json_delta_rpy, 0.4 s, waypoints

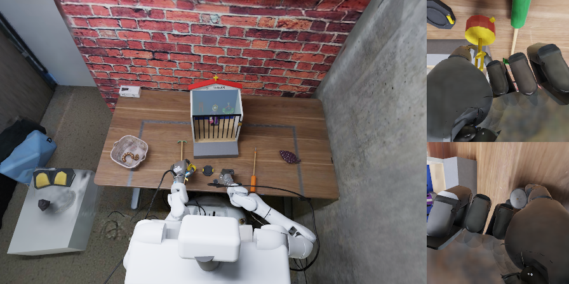R 409 -103 15, 42 -41 -81, -70 -72 0, 32, tips -20 -136 248, -18 -177 248, -3 -137 150, 18 -140 143, 34 -152 127. L 438 132 96, 34 -37 -87, 73 68 0, 9, tips -40 157 233, -41 173 233, -19 146 142, 0 151 132, 19 159 122. Camera -95 -1 1457, 46 1 -89, 6 -100 2

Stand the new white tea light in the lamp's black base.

{"right": {"position": {"x": 5.9, "y": 18.9, "z": 31.7}, "rotation": {"roll": 0.1, "pitch": 0.0, "yaw": 0.3}, "grip": 0.25, "thumb": {"thumb_x": -0.2, "thumb_y": 0.4, "thumb_z": 0.1}, "index": {"index_x": 0.0, "index_y": -0.1, "index_z": 0.0}, "middle": {"middle_x": 0.1, "middle_y": 0.1, "middle_z": 0.1}}, "left": {"position": {"x": -0.1, "y": -0.1, "z": -0.1}, "rotation": {"roll": -0.1, "pitch": -0.1, "yaw": -0.1}, "grip": 0.00, "thumb": {"thumb_x": 0.0, "thumb_y": -0.4, "thumb_z": 0.2}, "index": {"index_x": 0.2, "index_y": -0.4, "index_z": -0.2}, "ring": {"ring_x": 0.0, "ring_y": 0.0, "ring_z": -0.1}}}
